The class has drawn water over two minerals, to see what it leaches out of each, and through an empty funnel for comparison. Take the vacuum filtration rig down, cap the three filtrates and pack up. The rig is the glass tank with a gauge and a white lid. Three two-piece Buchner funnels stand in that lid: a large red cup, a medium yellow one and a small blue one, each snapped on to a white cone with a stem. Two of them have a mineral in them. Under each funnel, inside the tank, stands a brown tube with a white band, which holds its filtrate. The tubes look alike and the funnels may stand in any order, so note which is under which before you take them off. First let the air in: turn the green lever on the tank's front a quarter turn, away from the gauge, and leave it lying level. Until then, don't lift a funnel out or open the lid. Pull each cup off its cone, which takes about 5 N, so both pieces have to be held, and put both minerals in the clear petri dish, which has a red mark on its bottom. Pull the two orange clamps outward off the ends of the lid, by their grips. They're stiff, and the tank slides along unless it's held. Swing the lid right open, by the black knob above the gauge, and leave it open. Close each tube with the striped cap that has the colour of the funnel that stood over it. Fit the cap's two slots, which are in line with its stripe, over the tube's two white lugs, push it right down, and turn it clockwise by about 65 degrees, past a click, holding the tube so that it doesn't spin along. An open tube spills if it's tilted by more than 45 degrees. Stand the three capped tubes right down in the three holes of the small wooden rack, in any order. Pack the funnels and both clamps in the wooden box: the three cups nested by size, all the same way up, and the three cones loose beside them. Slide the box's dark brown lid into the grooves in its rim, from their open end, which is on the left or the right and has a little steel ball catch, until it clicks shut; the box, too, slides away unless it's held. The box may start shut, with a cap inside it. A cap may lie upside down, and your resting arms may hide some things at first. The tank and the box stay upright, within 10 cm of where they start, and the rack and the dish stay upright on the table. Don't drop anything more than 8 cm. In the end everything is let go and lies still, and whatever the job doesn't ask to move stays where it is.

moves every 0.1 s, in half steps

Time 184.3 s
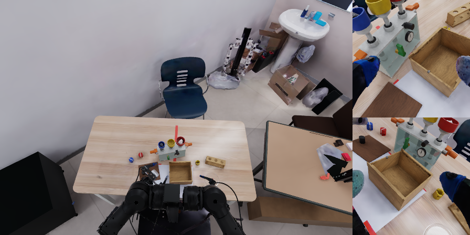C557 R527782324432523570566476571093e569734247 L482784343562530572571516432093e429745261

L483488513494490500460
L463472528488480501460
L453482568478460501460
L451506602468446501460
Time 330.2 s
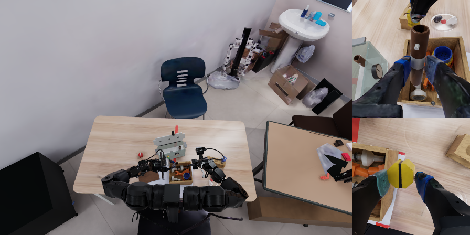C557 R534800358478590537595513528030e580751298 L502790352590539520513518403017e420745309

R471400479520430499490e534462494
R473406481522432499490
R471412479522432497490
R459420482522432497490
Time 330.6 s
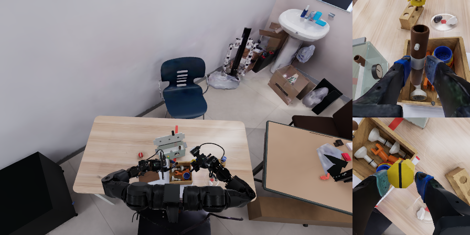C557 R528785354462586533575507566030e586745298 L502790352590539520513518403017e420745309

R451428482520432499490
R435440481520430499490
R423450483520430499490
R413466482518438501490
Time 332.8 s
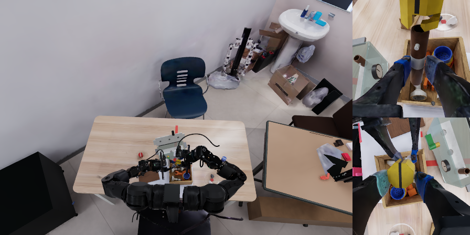C557 R505774349443582504509502600030e578743317 L502790352590539520513518403017e420745309

hold
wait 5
R498500500
hold
R498502500502498500490
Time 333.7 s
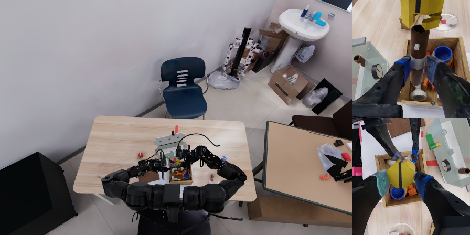C557 R505774349443582503509502600030e578743317 L502790352590539520513518403017e420745309

R498504502
R498506500e504490506
R496512500e502492506
R496516502
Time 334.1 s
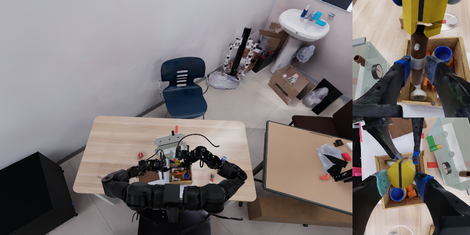C557 R504776349443582503507501600030e579742318 L502790352590539520513518403017e420745309

R494520504
R492522502
R492524500
R494524500
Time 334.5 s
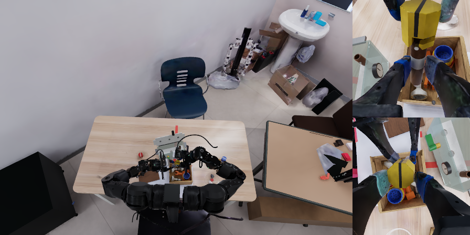C557 R504779350443582504508501600030e578743318 L502790352590540520514518403017e420745309

R494518500
R496514500
R496508500e500494506
R498506498e502494506
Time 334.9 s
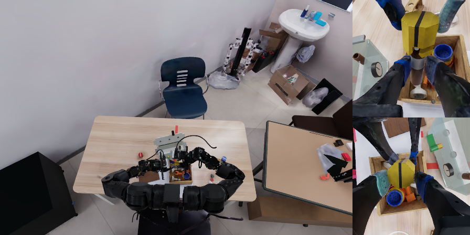C557 R503782350443582503507501600030e577744318 L502791352589540520513518402017e420745309

L502496500
L502496500
L502496500
L502496498
L502496498
L502496498
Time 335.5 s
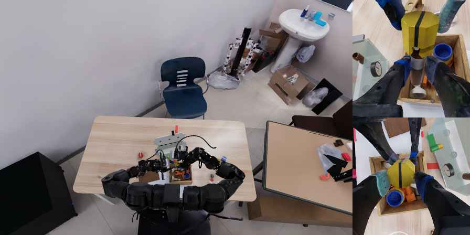C557 R503782350443582503507501600030e577743318 L502791352589541520513518402017e420745309

L504498498
L504498498
L504496498
L502498498
L502498498
R500500502498508500490 L502498500502498498490
R500498502496514502490 L500498500504494498490
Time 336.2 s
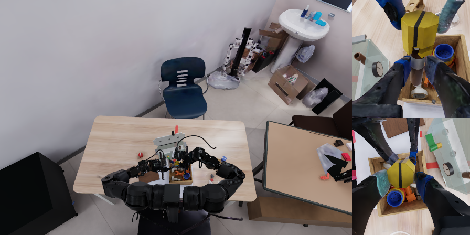C557 R503782350443582505511502599030e577743318 L502791352589540521515519403017e420745309

R502500500492522504490 L500498500504488498490
R502500500490530504490 L500498500504484498490
R500500498490532504490 L500498502504482498490
R500500498490532504490 L500498502506482496490
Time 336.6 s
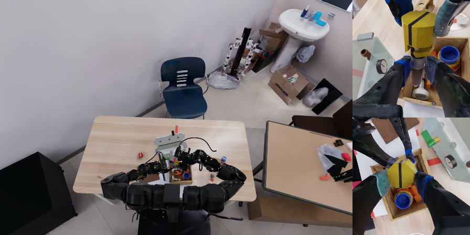C557 R503781351442581512531508595030e578744316 L502791353587538532526522406017e419745306

R500502496490532506490 L500498500506484496490
R500502496490532506490 L500500498504484498490
R498500496490532506490 L500498500506484498490
R500500498490530504490 L502498500506484498490e503514478
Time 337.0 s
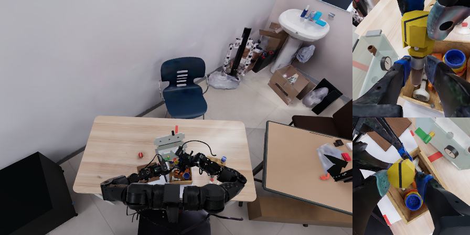C557 R503781351443579520551516584030e579746313 L502791353583535544537524410017e419746303

R498500496490530504490 L502498500506482498490e505516478
R500500498490532504490 L502498500506482496490
R498502496490532506490 L502500498506484496490
R498502498490530506490 L502500500506484498490
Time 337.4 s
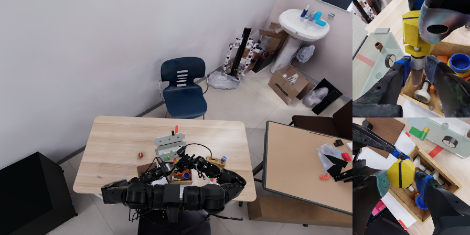C557 R502781350445579528568523569030e578748311 L502791353578531555548526416017e420748300

R498502498490524504490 L502498500504486498490
R500500498492518502490 L504498500504490498490
R500500498496508502490 L504498500
L504498500
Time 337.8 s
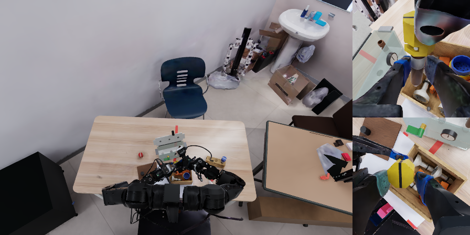C557 R503782350447579530574526562030e578749310 L502791353575530559553526419017e421749298

L502498502
L502496502
L502496502
hold
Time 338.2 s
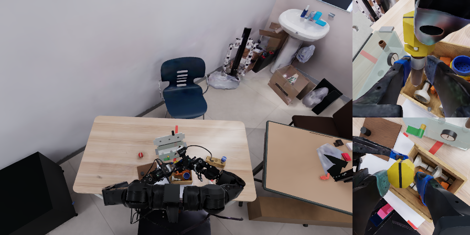C557 R503782350447579531574526561030e578749310 L502791353575530560553527420017e421750298

hold
hold
hold
hold
